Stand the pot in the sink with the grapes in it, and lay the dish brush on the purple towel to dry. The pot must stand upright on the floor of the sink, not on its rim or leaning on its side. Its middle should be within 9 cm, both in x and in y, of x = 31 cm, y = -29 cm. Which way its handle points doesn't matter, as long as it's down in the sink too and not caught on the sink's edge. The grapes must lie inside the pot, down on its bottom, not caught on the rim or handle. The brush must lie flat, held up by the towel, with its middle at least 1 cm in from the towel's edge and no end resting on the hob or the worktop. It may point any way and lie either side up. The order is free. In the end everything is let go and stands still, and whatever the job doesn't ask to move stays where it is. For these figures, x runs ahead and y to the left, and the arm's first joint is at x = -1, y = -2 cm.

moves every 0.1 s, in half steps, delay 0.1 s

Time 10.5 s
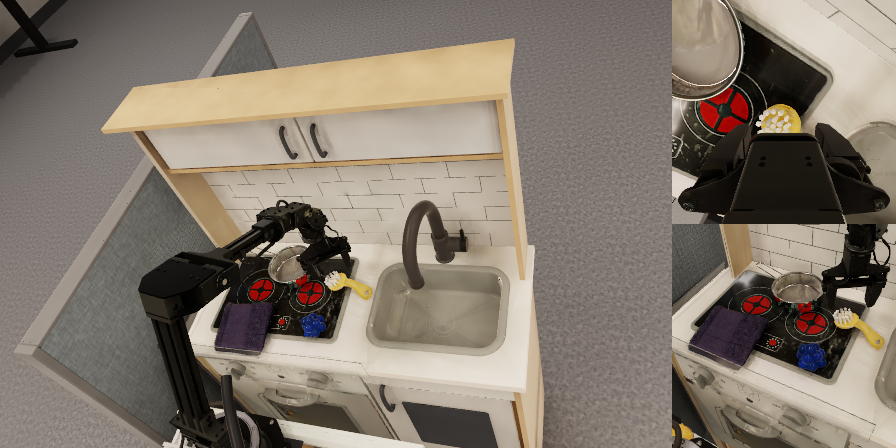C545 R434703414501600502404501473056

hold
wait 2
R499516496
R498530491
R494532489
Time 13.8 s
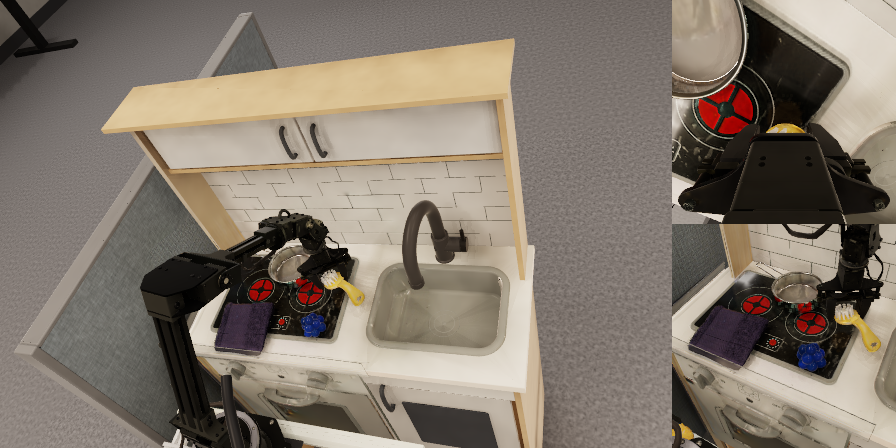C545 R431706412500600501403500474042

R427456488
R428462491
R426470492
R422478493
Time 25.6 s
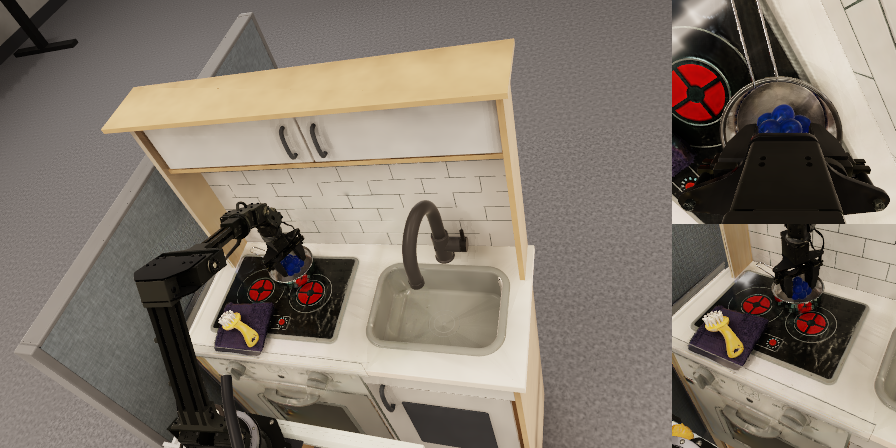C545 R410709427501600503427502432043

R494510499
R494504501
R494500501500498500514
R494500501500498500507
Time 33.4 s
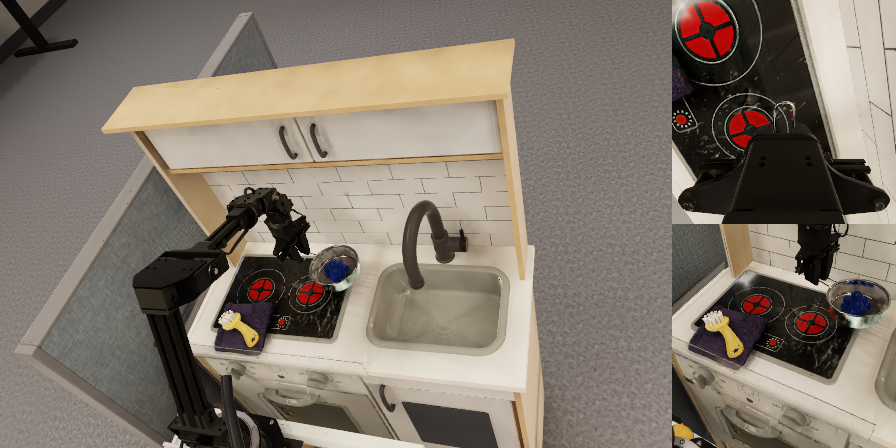C545 R420699423500600500444499417018

R571500464
R567500465
R567508463502506500490
R568516461502506500490
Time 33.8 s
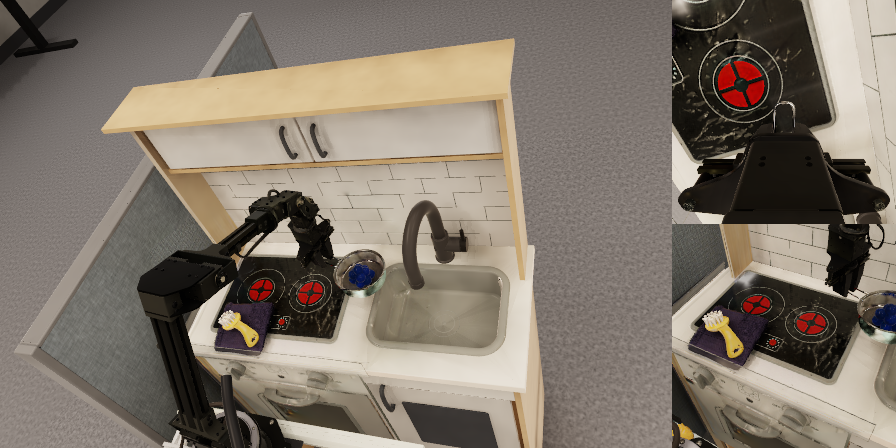C545 R432699417500600500444500417018

R564518461502506500490
R565514463
R569514464
R566514467
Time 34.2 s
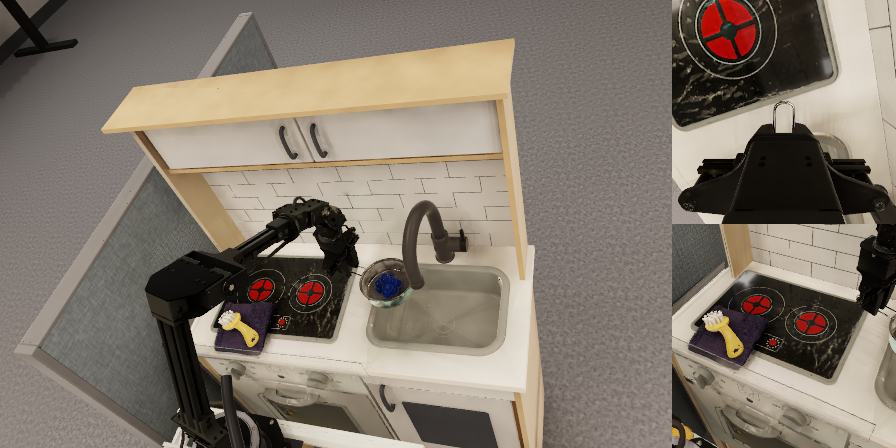C545 R444701410500600501443501418018

R565522465
R567524465
R553524471
R544528477
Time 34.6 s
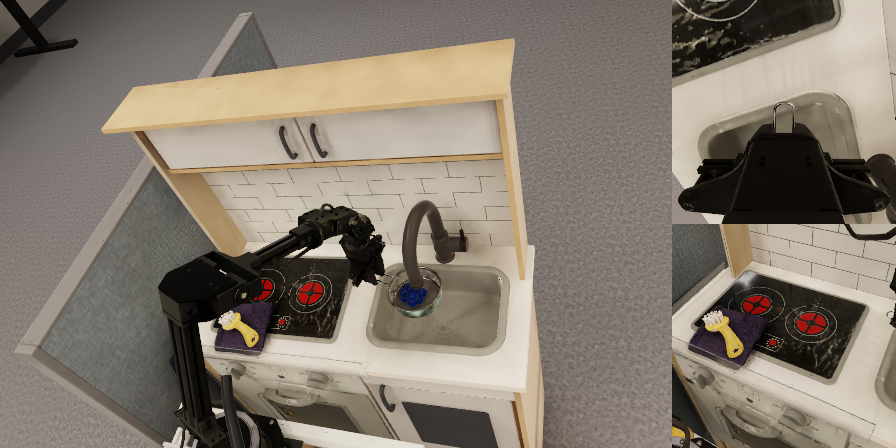C545 R456703404500600501443501418018

R537534479
R527556481
R518570483
R509564486
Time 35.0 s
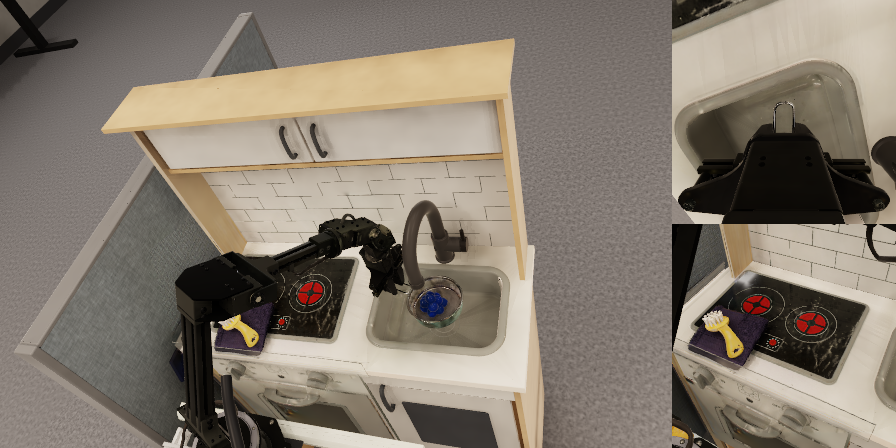C545 R463709401502600503442504418018

R500556490
R500548492
R499542496
R497536495
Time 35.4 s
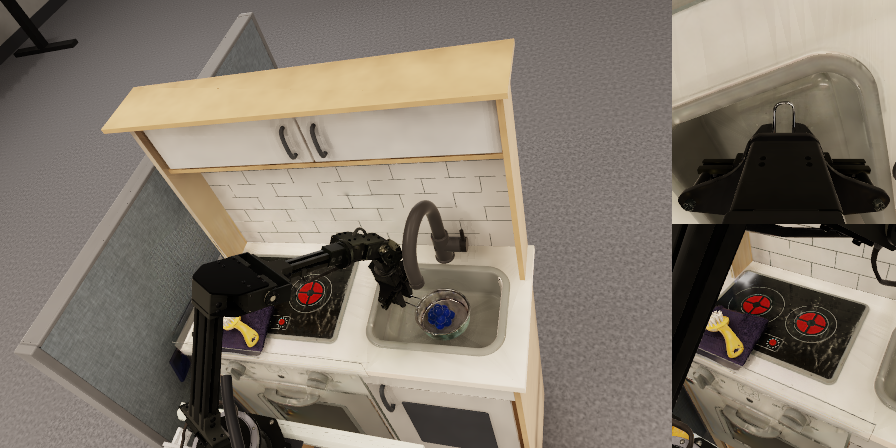C545 R464718400502600502442503418018

R499532496
R499528496
R499526494
R499524496
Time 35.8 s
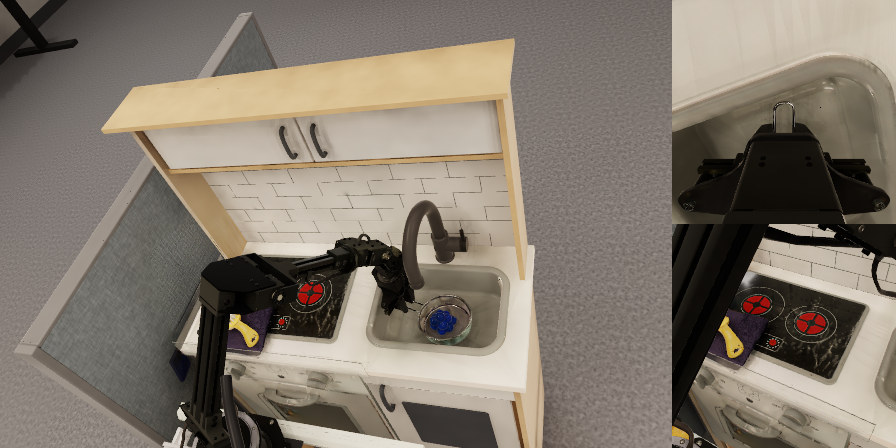C545 R464722400502600502442503418018

R499524496
R499522494
R499516496
R499510496
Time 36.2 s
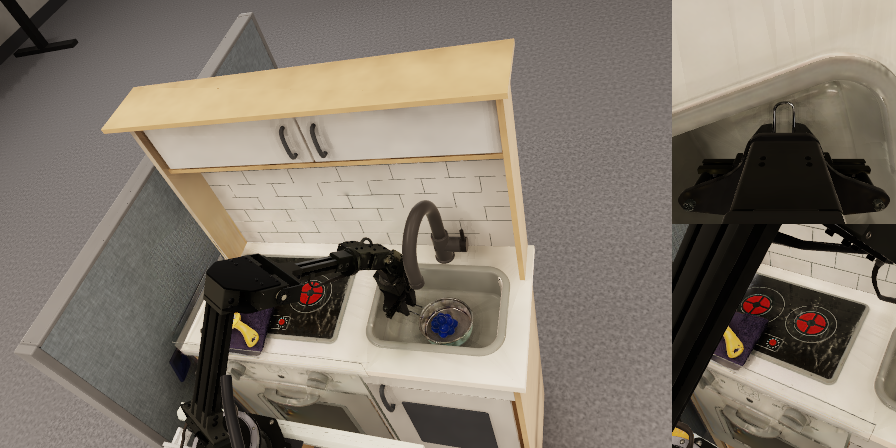C545 R464725400502600502443503418018

R499508496
R499508496
R500508498
R499506496
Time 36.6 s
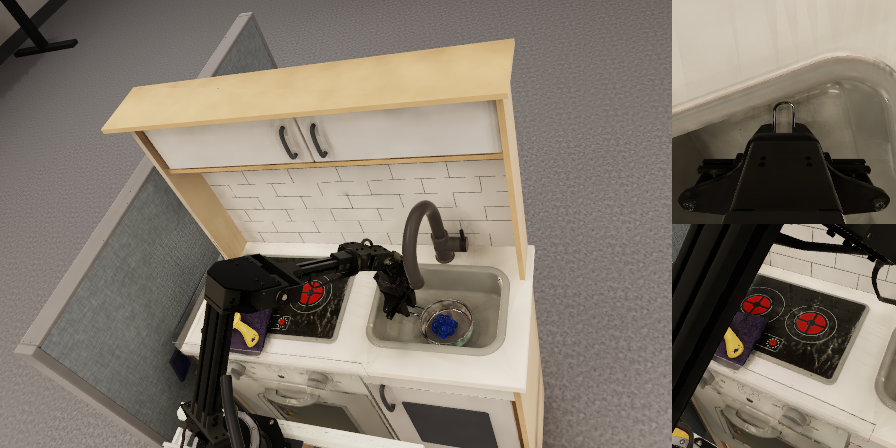C545 R464725400502600502442503418018

hold
hold
hold
hold
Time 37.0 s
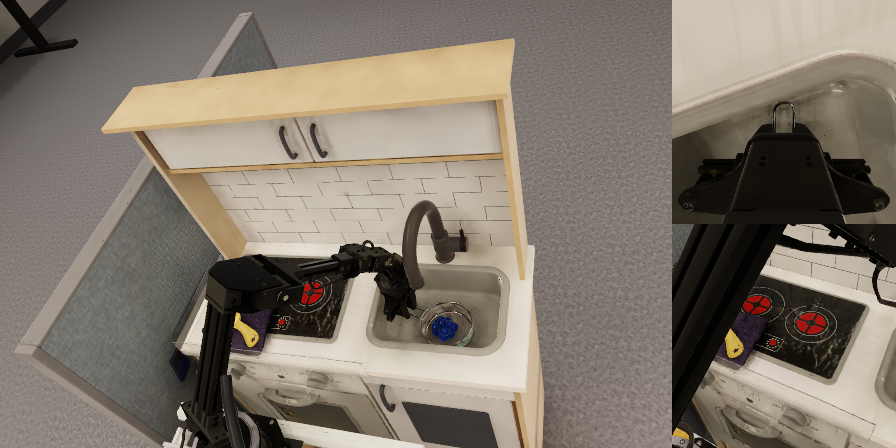C545 R464726399502600501442502418018

R500500500500502500514
R500500500500502500514
R500500500500500500512
hold
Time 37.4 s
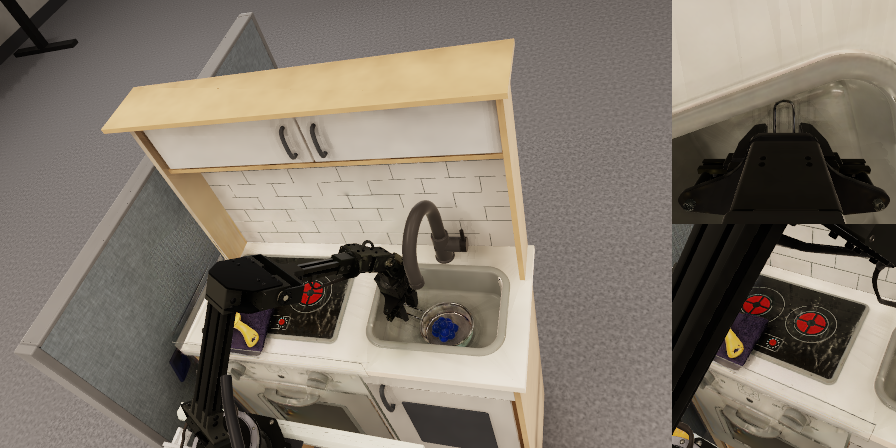C545 R464726399502600502442502418030

hold
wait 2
R503468503
R507438506
R496428509
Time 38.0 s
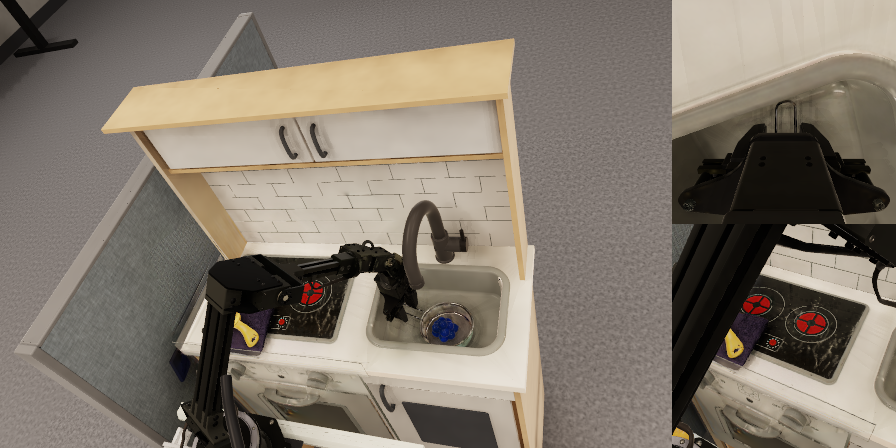C545 R463725399500600500442500418030

R488418518
R470416516
R460412514
R468442514
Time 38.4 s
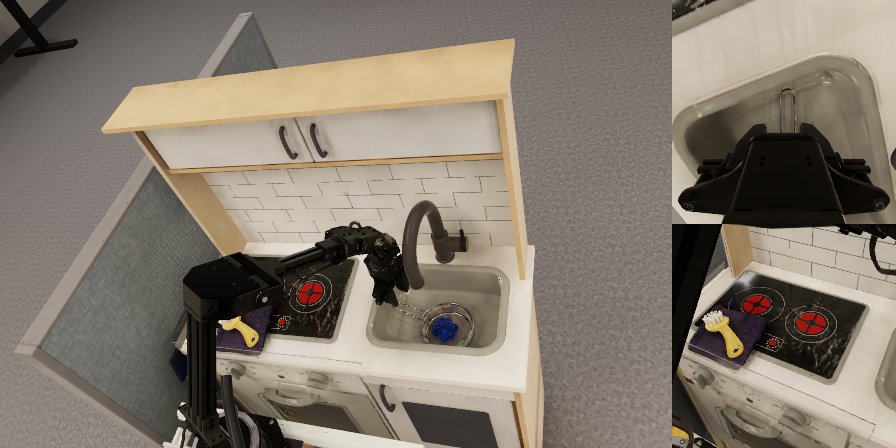C545 R461710400500600501440501420030

R484474507
R492496500
R494500499
R494500501
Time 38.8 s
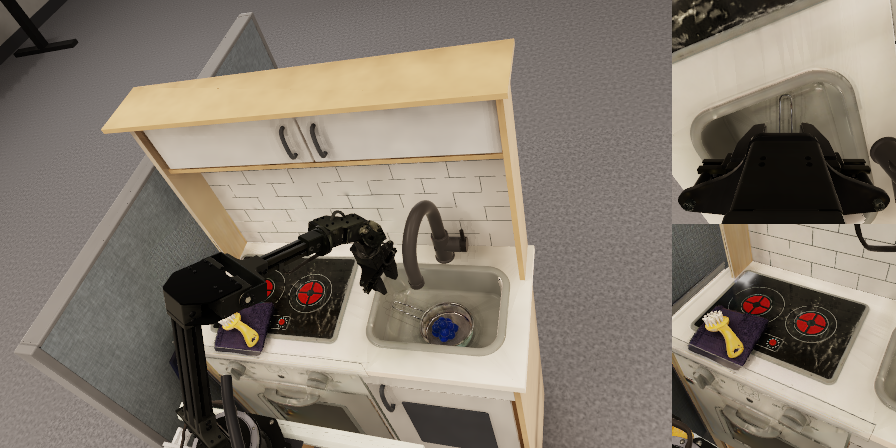C545 R459704401502600503441504419030

R496500501
R496500501
hold
hold
hold
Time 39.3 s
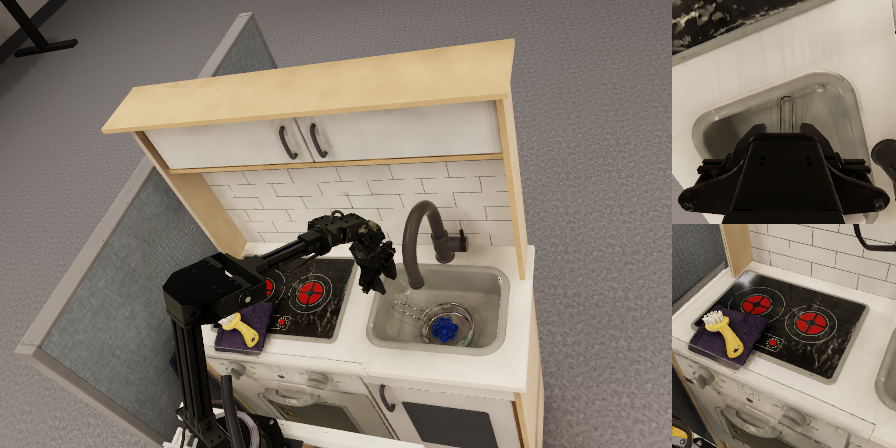C545 R458704401502600503441503419030

hold
hold
hold
hold
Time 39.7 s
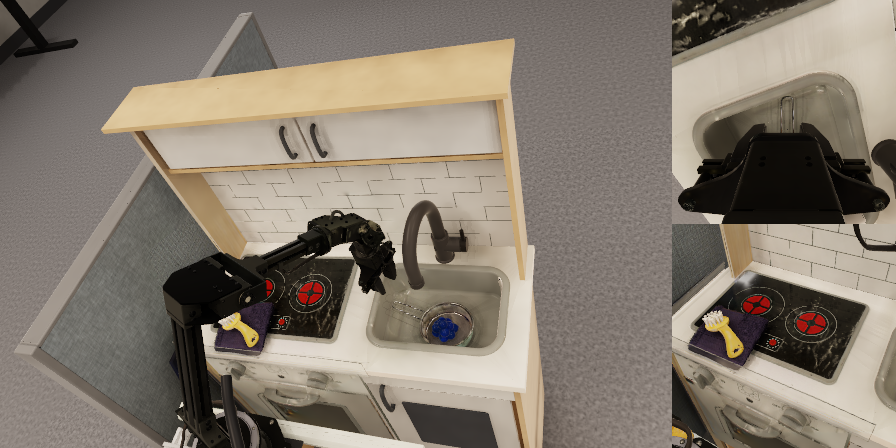C545 R458704401501600502441503419030

hold
hold
hold
hold
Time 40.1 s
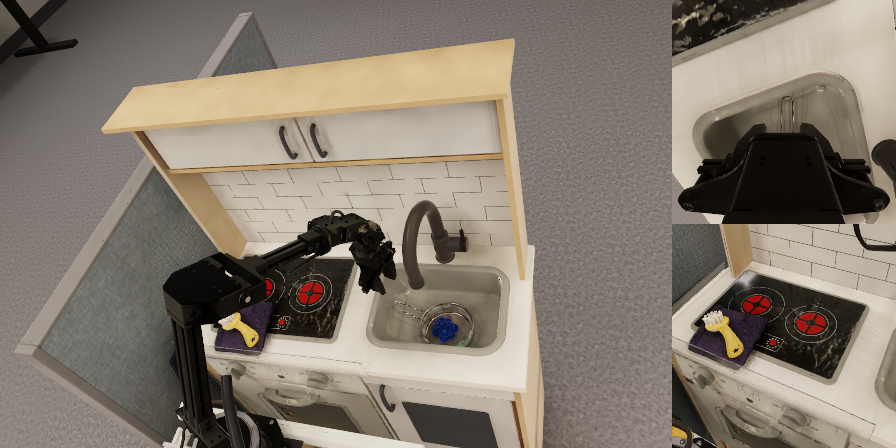C545 R458704401501600502441503419030

hold
hold
hold
hold
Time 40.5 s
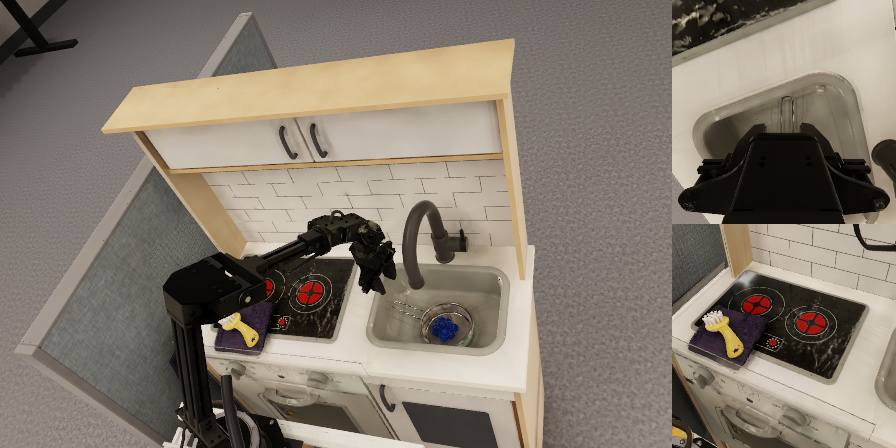C545 R458704401501600502441503419030

done
